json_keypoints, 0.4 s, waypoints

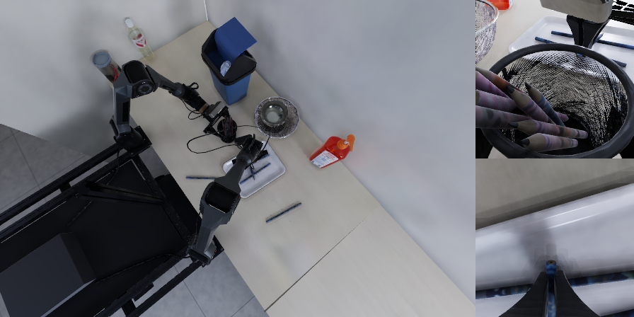R 371 -119 22, -1 -1 -100, 93 -37 -1, 6. L 373 64 67, 23 -88 -41, -97 -26 0, 86. Camera 191 -265 911, 16 21 -97, 79 -61 0
{"right": {"points": [372.0, -117.9, 142.1, 358.7, -113.8, 22.2, 383.3, -123.6, 22.0]}, "left": {"points": [345.3, 169.5, 116.7, 321.9, 50.3, 67.2, 424.2, 77.3, 66.9]}}

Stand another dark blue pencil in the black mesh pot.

{"right": {"points": [349.7, -121.0, 175.2, 360.1, -107.3, 56.0, 377.8, -116.2, 58.2]}, "left": {"points": [345.2, 169.5, 116.5, 329.7, 52.3, 67.2, 416.4, 75.3, 66.9]}}
